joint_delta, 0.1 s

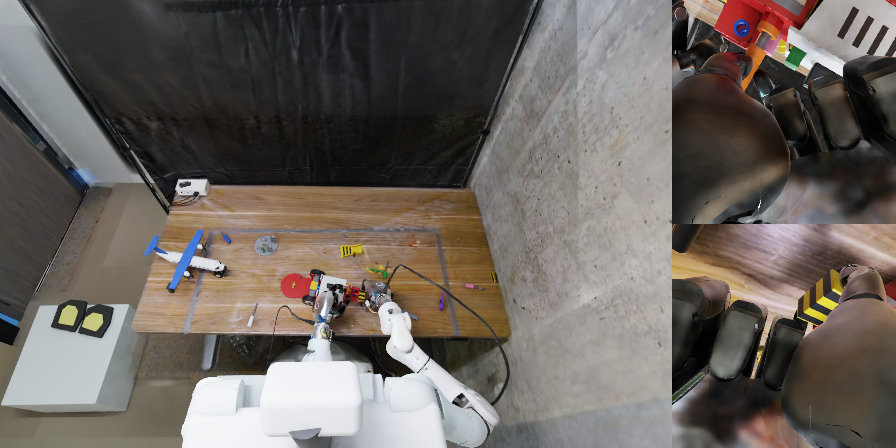R joints -74 -50 -19 -137 -46 -40 25, 424 -168 50, 6 25 -97, -97 25 0, 42, tips -31 -135 240, -29 -189 242, -7 -144 142, 13 -146 138, 32 -150 128. L joints 80 7 44 -112 44 23 29, 419 -105 106, 50 -74 -44, 84 55 1, 5, tips -27 161 226, -31 177 229, -12 152 144, 5 158 133, 24 162 123. Camera -106 -29 1373, 55 -2 -83, -2 -100 2

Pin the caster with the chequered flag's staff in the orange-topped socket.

R500500500500500500500458t500500500i500500500r500500500l500500500 L497499499512497493507495t500500500i500500500m500500500
